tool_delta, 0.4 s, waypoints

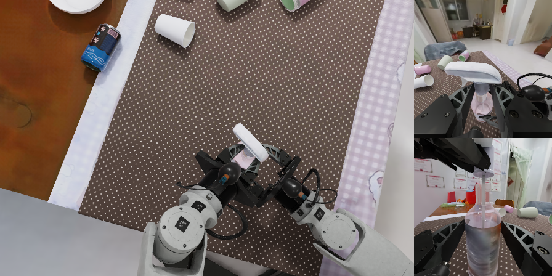R 88 946 148, -74 -1 67, 67 0 74, 64. L 90 851 143, 57 47 67, 76 1 -65, 31. Camera 1068, 0 98 19, 100 0 0

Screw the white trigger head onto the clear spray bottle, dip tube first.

R500500500500500500460 L491497503500500500469
